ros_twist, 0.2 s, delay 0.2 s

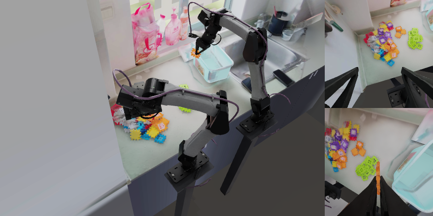R 438 -173 222, 21 32 -92, 34 -91 -24, 5. L 219 329 298, 58 -18 -80, -30 -95 0, 90. Camera -376 655 1093, 52 -38 -76, -58 -81 1

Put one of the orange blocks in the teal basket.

right_twist: {linear: {x: 0.049, y: -0.140, z: 0.010}, angular: {x: -0.01, y: 0.05, z: -0.44}}
right_gripper: {position: 0.000}
left_twist: {linear: {x: 0.000, y: 0.000, z: 0.000}, angular: {x: 0.00, y: 0.00, z: 0.00}}
left_gripper: {position: 0.090}
